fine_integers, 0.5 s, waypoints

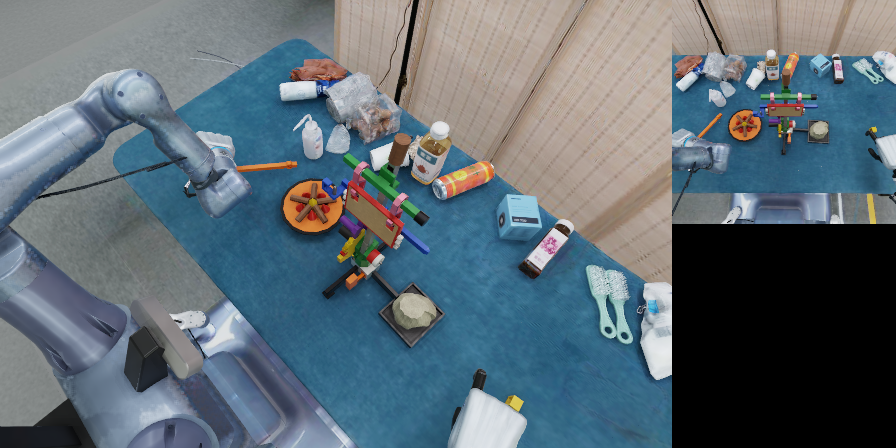R 370 -340 153, 40 36 -84, 81 29 51, 53, tips -10 90 126, -22 133 145, -24 79 88, -41 80 80, -57 82 66. L 358 384 54, -10 1 -99, 55 83 -5, 11, tips -1 99 114, 19 111 145, 19 78 80, 37 82 73, 54 83 64. Camera 181 -221 850, 32 34 -89, 73 -68 0
37009,-33980,15345,15874,24069,8127,5253,-1013,9012,12571,-2194,13333,14513,-2358,7871,8809,-4129,8040,7957,-5674,8249,6562,35767,38360,5395,-8759,-29123,333,1057,-124,9935,11381,1875,11092,14496,1890,7782,8019,3682,8152,7338,5417,8257,6440

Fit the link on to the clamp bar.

39719,-35636,12347,16957,22914,3403,4883,-1012,9014,12568,-2194,13333,14513,-2358,7872,8809,-4123,8042,7941,-5672,8250,6556,34370,32876,10735,-6148,-30120,5474,0,-121,9932,11395,1875,11099,14499,1890,7783,8018,3681,8152,7337,5417,8257,6440
